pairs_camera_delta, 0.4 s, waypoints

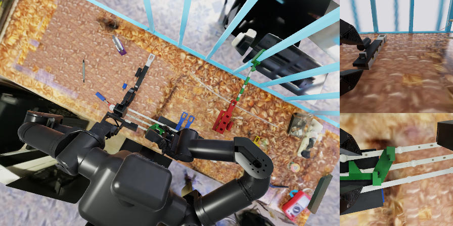R -52 112 963, -25 -23 94, 58 -82 -5, 54. L -211 -121 950, 40 -81 43, -20 38 90, 45. Camera 996, 0 2 -100

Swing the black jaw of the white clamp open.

R: position x=+0 y=+0 z=+0 grip=-1 | L: position x=+5 y=-13 z=+10 rotation rx=-0.1 ry=-0.1 rz=+0.0 grip=+1
